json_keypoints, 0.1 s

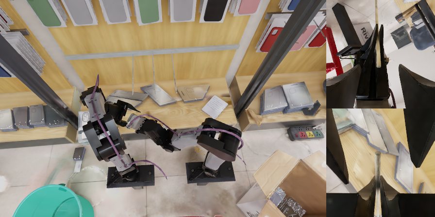R 246 129 392, 73 59 -34, 67 -56 48, 6. L 234 157 447, 10 -65 -76, 83 -37 43, 59. Camera -180 24 1282, 48 0 -88, -5 -100 -2
{"right": {"points": [158.2, 58.4, 433.0, 237.7, 136.1, 386.2, 254.9, 121.8, 398.5]}, "left": {"points": [221.1, 234.7, 537.5, 266.2, 142.7, 463.5, 200.9, 171.8, 429.8]}}

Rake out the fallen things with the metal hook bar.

{"right": {"points": [158.3, 54.4, 432.9, 236.5, 135.8, 391.0, 250.4, 124.9, 400.5]}, "left": {"points": [226.0, 240.1, 528.0, 269.9, 144.9, 457.3, 203.5, 173.7, 422.6]}}
